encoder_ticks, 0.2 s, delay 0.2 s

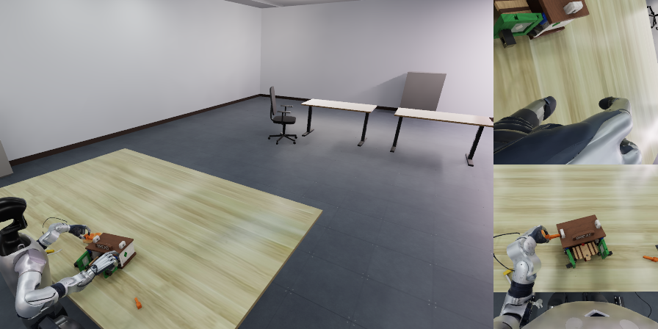R joints 51 -73 -14 -42 -14 20 -42, 242 -252 214, 72 29 -63, 69 -20 70, 42, tips -2 69 136, 0 124 134, -12 81 87, -26 81 86, -39 85 77. L joints -8 17 -8 -27 69 39 -55, 306 153 123, 16 -47 -86, 94 35 -1, 17, tips 4 82 132, 2 113 133, 12 82 88, 27 82 88, 40 85 79. Camera -206 -1270 1109, 76 50 -41, 55 -84 0
2626,1213,1890,1565,1885,2280,1569,42,-2,69,136,0,124,134,-12,81,87,-26,81,86,-39,85,77,1953,2247,1955,1745,2835,2493,1419,17,4,82,132,2,113,133,12,82,88,27,82,88,40,85,79

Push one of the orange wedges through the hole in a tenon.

2626,1213,1890,1565,1885,2280,1569,45,-2,69,136,0,124,134,-11,81,86,-26,81,86,-39,85,77,1942,2229,1936,1756,2860,2510,1420,10,3,81,132,2,113,133,12,82,88,27,82,88,40,86,79
